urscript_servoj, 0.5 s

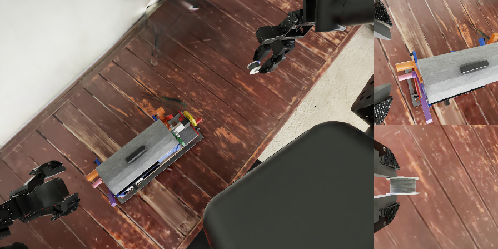R joints -12 -86 56 -86 -33 4 35, 281 -504 93, 14 28 -95, 86 -50 -2, 27. L joints -29 56 -33 -102 -13 2 -77, 446 242 248, 9 -39 -92, -90 37 -25, 69. Camera 180 48 953, 18 -20 -96, -75 -66 0
servoj([-0.2112, -1.4968, 0.9807, -1.5057, -0.5739, 0.0743, 0.6186]) # right
rq_move(171) # right
servoj([-0.5069, 0.9839, -0.5790, -1.7829, -0.2202, 0.0348, -1.3461]) # left
rq_move(40) # left

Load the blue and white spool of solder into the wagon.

servoj([-0.2103, -1.5187, 0.9755, -1.5781, -0.6348, -0.0353, 0.6355]) # right
rq_move(255) # right
servoj([-0.5319, 0.9780, -0.5944, -1.8712, -0.2499, -0.0725, -1.3414]) # left
rq_move(38) # left
